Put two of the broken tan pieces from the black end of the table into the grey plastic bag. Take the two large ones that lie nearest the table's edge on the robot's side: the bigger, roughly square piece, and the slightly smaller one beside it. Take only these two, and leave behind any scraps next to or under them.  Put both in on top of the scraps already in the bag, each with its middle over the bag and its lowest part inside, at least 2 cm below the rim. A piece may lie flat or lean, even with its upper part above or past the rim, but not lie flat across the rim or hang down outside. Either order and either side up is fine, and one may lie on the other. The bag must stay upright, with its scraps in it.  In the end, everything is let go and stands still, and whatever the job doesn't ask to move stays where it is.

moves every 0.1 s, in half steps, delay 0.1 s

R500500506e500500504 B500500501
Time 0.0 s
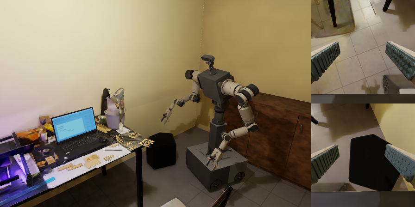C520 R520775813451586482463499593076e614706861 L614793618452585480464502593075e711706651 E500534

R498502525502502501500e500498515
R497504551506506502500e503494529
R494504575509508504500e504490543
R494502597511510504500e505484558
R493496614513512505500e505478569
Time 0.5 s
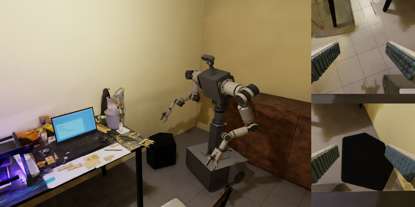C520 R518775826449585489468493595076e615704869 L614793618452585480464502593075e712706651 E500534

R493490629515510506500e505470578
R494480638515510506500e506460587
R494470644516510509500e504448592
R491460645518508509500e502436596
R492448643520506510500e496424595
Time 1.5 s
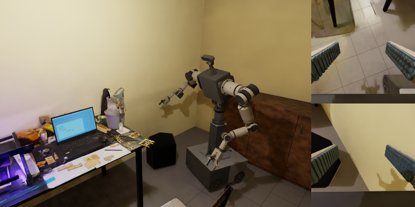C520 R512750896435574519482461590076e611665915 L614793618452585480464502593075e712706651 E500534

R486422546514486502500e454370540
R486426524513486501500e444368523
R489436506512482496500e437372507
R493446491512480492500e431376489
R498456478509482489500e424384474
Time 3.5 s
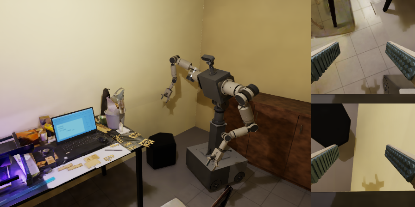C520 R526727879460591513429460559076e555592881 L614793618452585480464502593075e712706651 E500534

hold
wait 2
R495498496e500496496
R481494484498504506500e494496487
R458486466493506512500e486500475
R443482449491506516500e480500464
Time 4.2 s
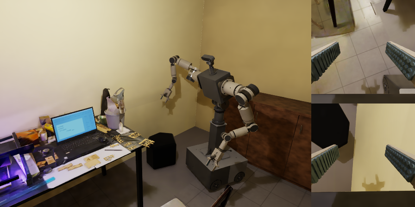C520 R522726876457589512432459561076e553592879 L614793618452585480464502593075e712706651 E500534

R430478429487508521500e472506452
R427478404480510522500e467510442
R427476380475512524500e464516434
R434476357469512524500e463524427
R447480337461512523500e465530421
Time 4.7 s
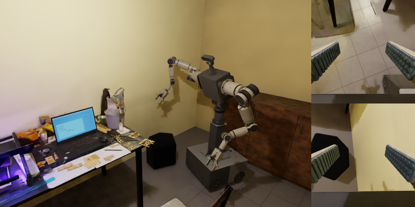C520 R502719850439579502449459576076e546594864 L614793618452585480464502593075e712706651 E500534

R466480322454514518500e466538418
R487482312449516514500e471542415
R506482308444516510500e477550413
R528484311439516501500e483552413
R545482318437520496500e490556418
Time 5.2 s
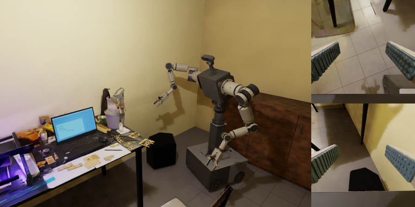C520 R497713799426563477468497595076e538606841 L614793618452585480464502593075e712706651 E500534

R561482333437522492500e495562421
R569480349437522485500e501560427
R572478369441524481500e506556436
R572478391444524479500e511556440
R569480409450524480500e513552445
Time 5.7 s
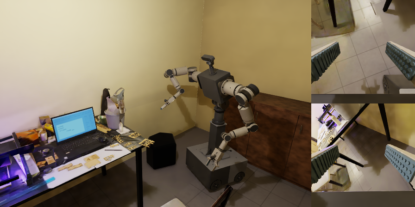C520 R514706757425552460494556583076e538621821 L614793618452585480464502593075e712706652 E500534

R563480428457522478500e514546454
R555484443463518479500e514536465
R542488459472516484500e514530471
R530490473481512488500e511524478
R517496485490508492500e506512490
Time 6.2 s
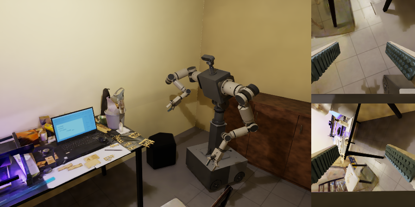C520 R528701741425549456520580556076e542632810 L614793618452585480463502593075e712706652 E500534

R506498496e502504494
hold
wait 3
B505502503
B509504505
B514506506
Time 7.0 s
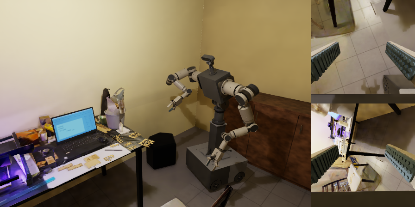C520 R529701740425550456523581554076e542633808 L614793618452585480463502593075e712706651 E500534

B516508508
B518508509
B518508509
B518508509
B518508509
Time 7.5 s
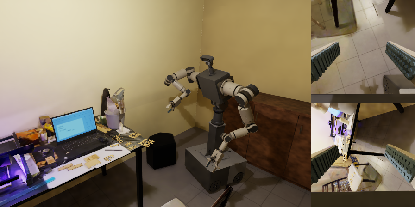C520 R526701733426550455522581554076e537633802 L613793613452585479462502592075e710706648 E500534

B518509509
B518509509
B518509509
B518508509
B517508509
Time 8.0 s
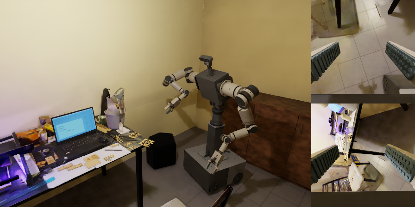C520 R522701725427550453521581554076e532633795 L611793607453585478460502591075e708706644 E500534

B517508509
B517508509
B518509509
B518509509
B518509509
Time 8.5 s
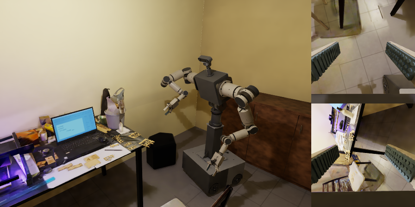C520 R518701718428550452520581555076e527633787 L610793601453585477458502591075e706706641 E500534

B518508510
B518508510
B518508509
B518508509
B518509509
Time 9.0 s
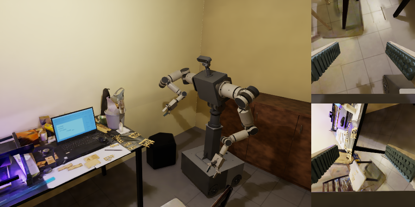C520 R515701710429550450518581555076e522633779 L610793596454585476456502590075e704706637 E500534

B518509509
B518509509
B518508509
B518508509
B518508509
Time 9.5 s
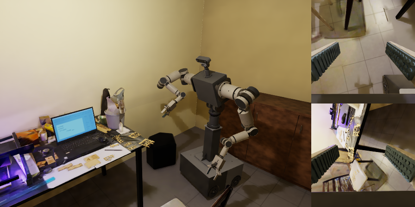C520 R512701702430550449517581556076e517633771 L609793590454585475454502589075e702706633 E500534

B518508509
B518508509
B517508510
B517508509
B517509509
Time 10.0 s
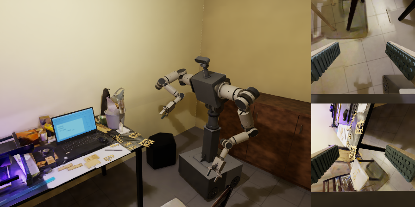C520 R509701694431550447516581556076e513633763 L608793584455585474452502588075e701706629 E500534

B518509509
B518509509
B518508509
B518508509
B518508509
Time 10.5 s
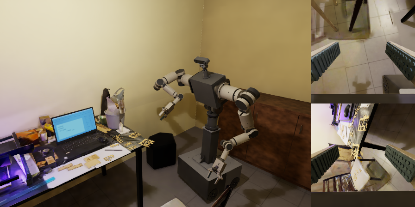C520 R506701685433550446515581556076e508633755 L608793578456585473450502587075e699706625 E500534

B518508509
B518508509
B518508509
B518508509
B518509509
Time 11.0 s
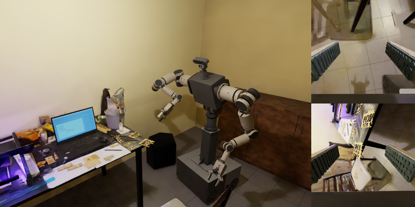C520 R503701677434550444514581557076e504633747 L607793572456585472448502586075e698706621 E500534

B518509510
B518509509
B518508509
B518508509
B518508509
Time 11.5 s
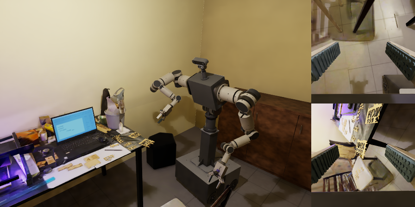C520 R500701669435550443512581557076e500633739 L607793566457585471446502584075e697706617 E500534

B518508509
B518508509
B518508509
B518508509
B518508509
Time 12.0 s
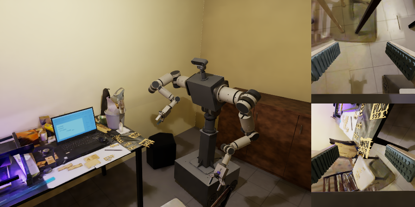C520 R498701661436550441511581557076e496633731 L607793560457585470445502583075e695706613 E500534

B518508509
B517508510
B517508509
B513506507
B509504504
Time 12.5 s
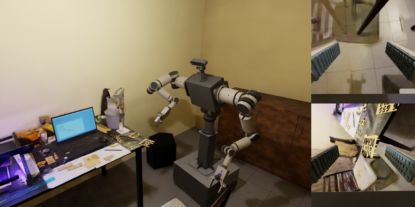C520 R496701653438550440510581557076e493633723 L607793554458585469443502582075e694706609 E500534

B505502502
hold
hold
hold
R497506498497500500500e500506500
R488518496494504501500e504518498
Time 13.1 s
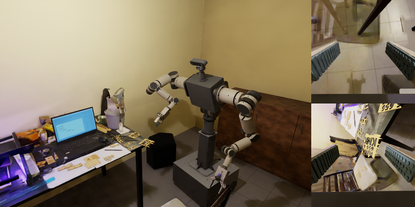C520 R495701651438550439510582557076e492634720 L607793553458585469442502582075e694706608 E500534

R477532494490508503500e508532496
R471544489487510505500e512546494
R467554488481510506500e516556494
R469558488478506506500e521562495
R478560486477504508500e527568497
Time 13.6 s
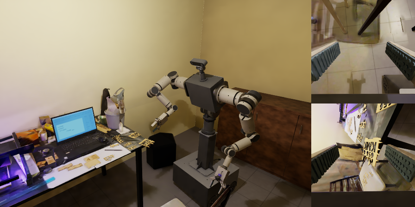C520 R487712648431538438510589544076e495645719 L607793553458585469442502582075e694706608 E500534

R486556485474500509500e533572499
R500550483473494507500e535570503
R511544481471490506500e538568505
R524536480472488505500e540564506
R533528482476486502500e539556508
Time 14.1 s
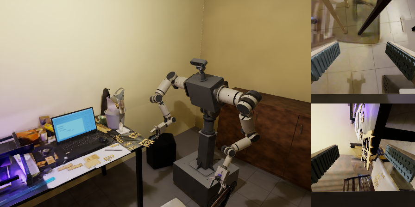C520 R486725642432515428503598518076e504664720 L607793553458585469442502582075e694706608 E500534

R536522484479484502500e534546507
R535516486482486502500e531538508
R530510489487488501500e523528506
R519506494493492500500e512516504
R507504497e504506501
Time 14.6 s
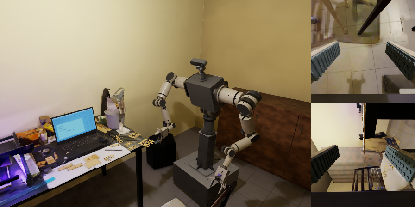C520 R495729639442500419500600500076e512674721 L607793553458585469442502582075e694706608 E500534

hold
hold
hold
hold
R494500491500500500460
R487500481500500500460
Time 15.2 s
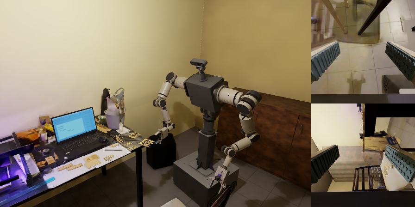C520 R495729638442500418500600500072e513675721 L607793553458585469442502582075e694706608 E500534

R485500477500500500464
R487500481500500500483
R487500481
R486502478
R486502478
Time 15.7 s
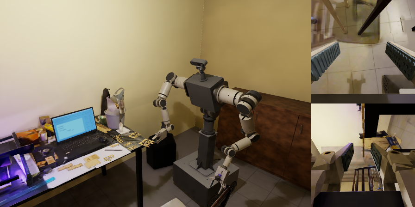C520 R491730632442500418500600500032e514675721 L607793553458585469442502582075e694706608 E500534

R487500481
R493500490502502501468
R498500499502502501468
R500500500500500500481
hold
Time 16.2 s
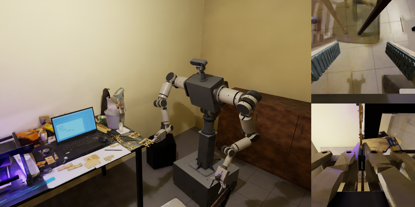C520 R489730629442500419500600500001e515674720 L607793553458585469442502582075e694706608 E500534

hold
hold
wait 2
R499478502501500498498
R496454502505502496498
R486430509509506494498
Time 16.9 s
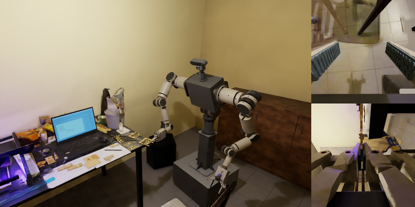C520 R489726629441502419501600502002e512670719 L607793553458585469442502582075e694706608 E500534

R479414515511510491498
R474408519513514489498
R472404525513514489498
R469406529513516489498
R465408534510518490498
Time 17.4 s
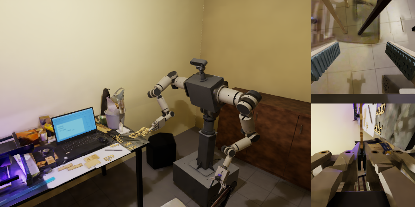C520 R483703635433518428512598513002e498643716 L607793553458585469442502582075e694706608 E500534

R466410537510518490498
R465412539511518488498
R464412540509518487499
R463414545509520487498
R462418549508520489498
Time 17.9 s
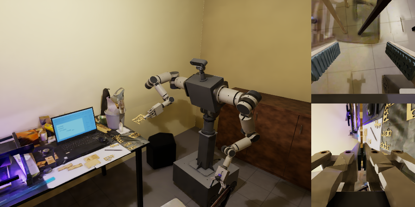C520 R473679646424533444527594520002e491617724 L607793553458585469442502582075e694706608 E500534

R461420551507518487498
R461422554507518487498
R460422555507520487498
R456426557507520487498
R455428559504518488498
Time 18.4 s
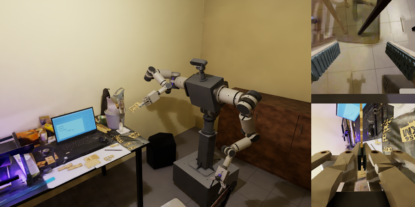C520 R462658662420547462542588521002e488596738 L607793553458585469442502582075e694706608 E500534

R454430560503518490498
R451434561503518490498e522428565
R448436561503516490498e528428567
R443432562503516492498
R441440558503514490498
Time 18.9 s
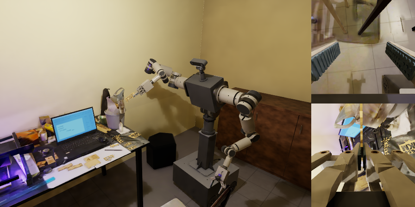C520 R448640679421557478555582517002e490581755 L607793553458585469442502582075e694706608 E500534

R439442557501514488498e521464552
R436444555501514488498e527462542
R433442552501512491498
R431444549500510490498
R428446545501510488498
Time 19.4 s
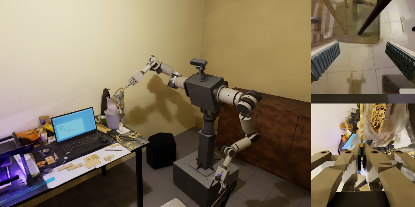C520 R430625694426566488565575511002e494574766 L607793553458585469442502582075e694706608 E500535

R434452536501510488498e519484484
R439456530500508490498e523482472
R466472517
R496496499
hold
